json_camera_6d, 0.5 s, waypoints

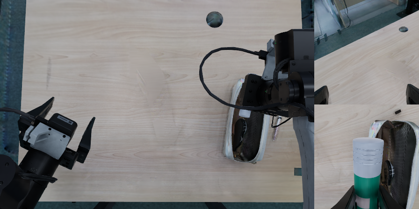R 203 -15 671, -14 2 99, 97 22 13, 24. L -166 18 587, 33 -78 54, 89 45 11, 83. Camera 860, -1 -10 -100
{"right": {"position": [0.203, -0.015, 0.671], "rotation": [0.218, -0.975, 0.048, 0.966, 0.222, 0.131], "gripper": 0.024}, "left": {"position": [-0.166, 0.018, 0.587], "rotation": [0.325, -0.439, -0.838, 0.888, 0.447, 0.110], "gripper": 0.083}}

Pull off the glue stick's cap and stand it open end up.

{"right": {"position": [0.148, -0.033, 0.669], "rotation": [0.288, -0.920, 0.265, 0.826, 0.379, 0.417], "gripper": 0.000}, "left": {"position": [-0.086, -0.015, 0.627], "rotation": [0.400, 0.071, -0.914, 0.650, 0.681, 0.338], "gripper": 0.075}}
